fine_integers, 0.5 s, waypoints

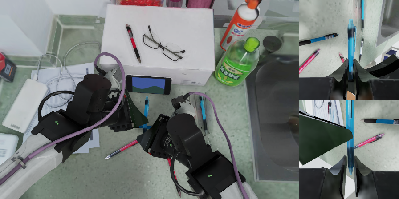R 314 9 130, 46 61 -65, -2 -72 -69, 12. L 364 16 139, 40 -64 -66, 2 -71 70, 8. Camera 220 -15 760, 31 2 -95, 8 -100 0
31438,945,13002,-23264,2466,-5643,1236,36405,1607,13905,23298,2146,4745,830

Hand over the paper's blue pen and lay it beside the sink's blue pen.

31363,968,12985,-23143,2416,-5571,0,36307,1738,13896,23348,2132,4750,3560
